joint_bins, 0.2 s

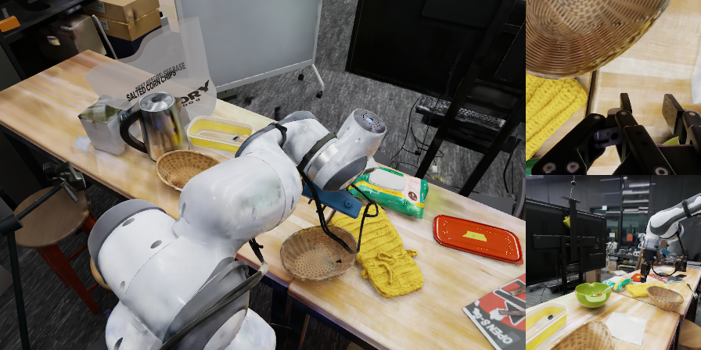R joints 15 -26 -9 -142 11 117 -25, 407 90 126, -1 24 -97, -43 88 22, 37. Camera -95 -254 860, 45 52 -73, 75 -66 0

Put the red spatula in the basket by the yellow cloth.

134 142 135 141 125 128 122 104
